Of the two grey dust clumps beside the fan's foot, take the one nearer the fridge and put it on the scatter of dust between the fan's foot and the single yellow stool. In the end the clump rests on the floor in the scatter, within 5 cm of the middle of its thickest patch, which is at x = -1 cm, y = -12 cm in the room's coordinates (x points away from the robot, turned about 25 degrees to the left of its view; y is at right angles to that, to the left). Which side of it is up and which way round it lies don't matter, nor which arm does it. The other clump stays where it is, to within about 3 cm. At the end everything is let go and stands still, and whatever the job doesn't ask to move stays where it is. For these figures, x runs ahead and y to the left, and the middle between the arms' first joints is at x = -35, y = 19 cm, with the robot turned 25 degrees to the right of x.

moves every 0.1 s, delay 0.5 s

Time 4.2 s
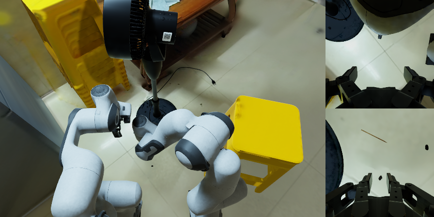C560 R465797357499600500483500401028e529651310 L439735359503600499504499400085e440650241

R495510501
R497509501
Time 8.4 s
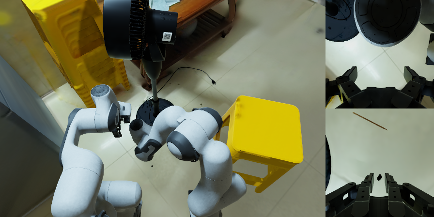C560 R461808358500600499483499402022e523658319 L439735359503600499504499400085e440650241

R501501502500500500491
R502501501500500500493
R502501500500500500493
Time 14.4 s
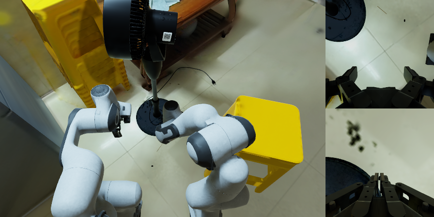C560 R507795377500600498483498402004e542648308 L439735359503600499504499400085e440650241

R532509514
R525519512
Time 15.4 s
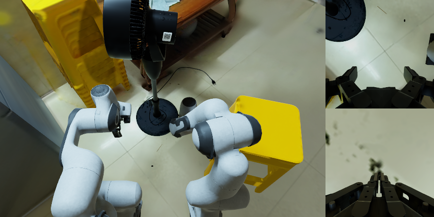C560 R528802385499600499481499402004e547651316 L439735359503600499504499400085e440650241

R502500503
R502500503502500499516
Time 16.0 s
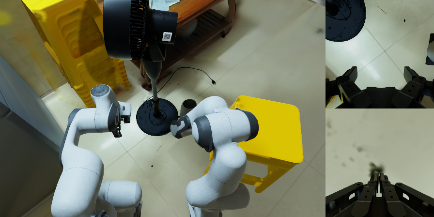C560 R528807385499600498482498402004e547654321 L439735359503600499504499400085e440650241

hold
hold
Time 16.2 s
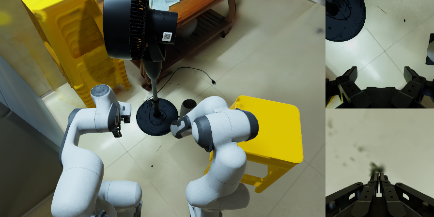C560 R528807386499600499483499402014e547654321 L439735359503600499504499400085e440650241

hold
hold
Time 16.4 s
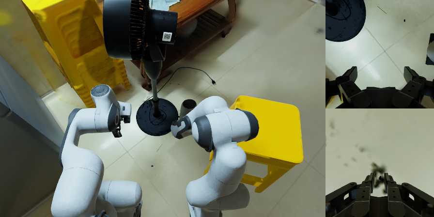C560 R529807386500600500483500402020e548654321 L439735359503600499504499400085e440650241

hold
hold
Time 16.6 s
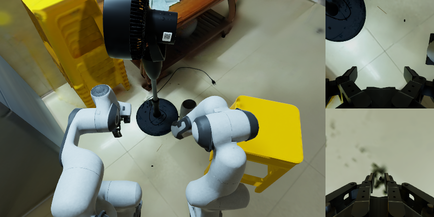C560 R529807386500600500483500402020e548654321 L439735359503600499504499400085e440650241

R500491499
R500482499
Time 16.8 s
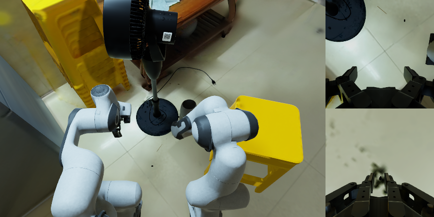C560 R528807386500600500483500402020e547654321 L439735359503600499504499400085e440650241

R501463497500500500540
R501445494500500500540
R503431487499500500540
R505425481499499501540
R506442479500499501539
R505463480500499501527
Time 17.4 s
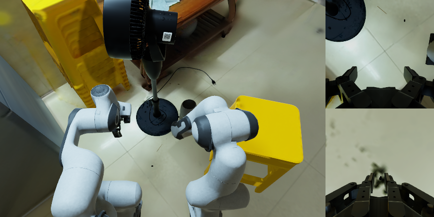C560 R528806387500600500483500402020e547653320 L439735359503600499504499400085e440650241

R504482483499499501514
R502494485
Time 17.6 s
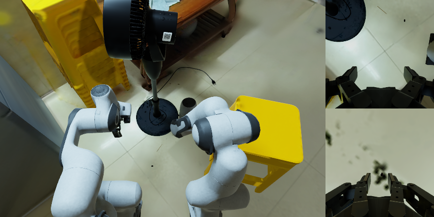C560 R528801387500600500482500402039e547651316 L439735359503600499504499400085e440650241

R500498489497499502500
R500497491498499502500
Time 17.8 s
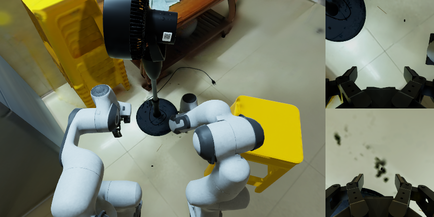C560 R528791387501600500482500402064e547647308 L439735359503600499504499400085e440650241

R500496494
R500495496
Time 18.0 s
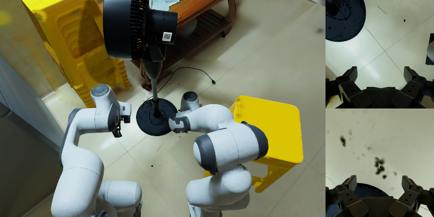C560 R529785385502600502482502402085e546645301 L439735359503600499504499400085e440650241

R500495497
R500496498
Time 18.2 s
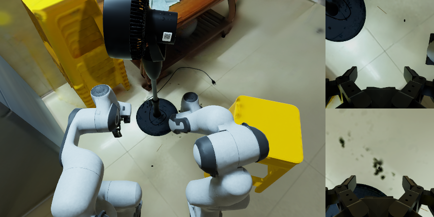C560 R529785384502600501482502402085e546645300 L439735359503600499504499400085e440650241

R500497498
hold
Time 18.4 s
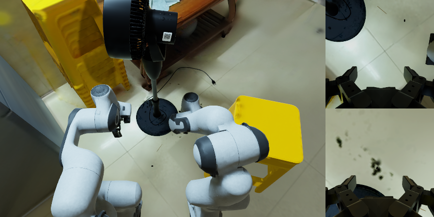C560 R529786383501600500482500402085e546645300 L439735359503600499504499400085e440650241

hold
hold
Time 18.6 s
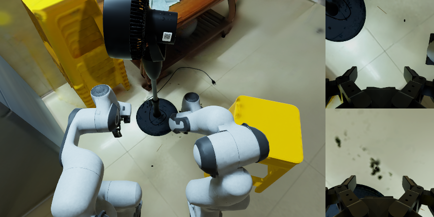C560 R529785383500600500483500402085e546644299 L439735359503600499504499400085e440650241

hold
hold
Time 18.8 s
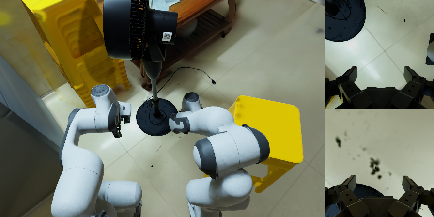C560 R529784383500600500483500401085e546644298 L439735359503600499504499400085e440650241

hold
hold
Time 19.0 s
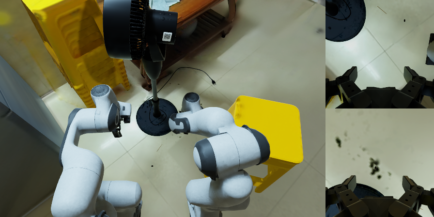C560 R529784382500600500483500401085e546644297 L439735359503600499504499400085e440650241

hold
hold
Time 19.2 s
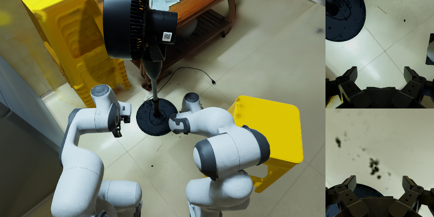C560 R529784382500600500483500401085e546644297 L439735359503600499504499400085e440650241

hold
hold
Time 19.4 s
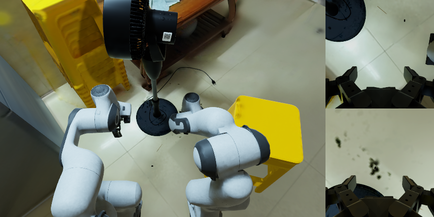C560 R529784382500600500483500401085e546644297 L439735359503600499504499400085e440650241

hold
hold
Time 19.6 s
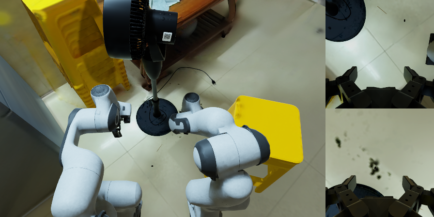C560 R529784382500600500483500401085e546644297 L439735359503600499504499400085e440650241

hold
hold
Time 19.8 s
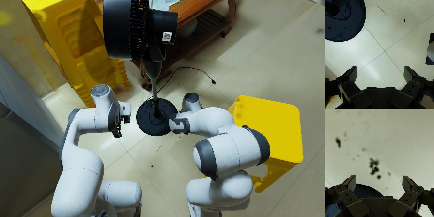C560 R529784382500600500483500401085e546644297 L439735359503600499504499400085e440650241

hold
hold
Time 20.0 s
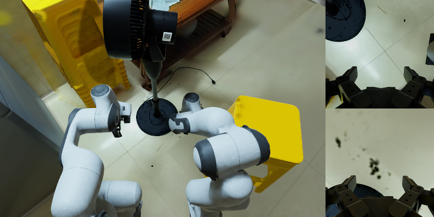C560 R529784382500600500483500401085e546644297 L439735359503600499504499400085e440650241

hold
hold
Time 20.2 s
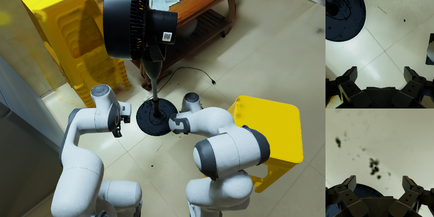C560 R529784382500600500483500401085e546644297 L439735359503600499504499400085e440650241

done
